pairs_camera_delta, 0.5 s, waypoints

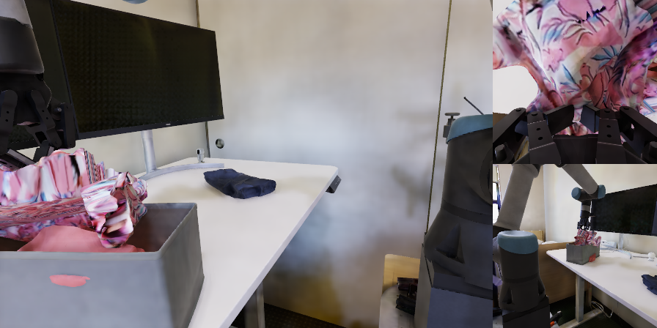R -246 7 335, 18 97 18, 32 -23 92, 0. Camera 284, -5 -97 -23

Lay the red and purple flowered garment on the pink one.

position x=+1 y=+5 z=+2 grip=-1
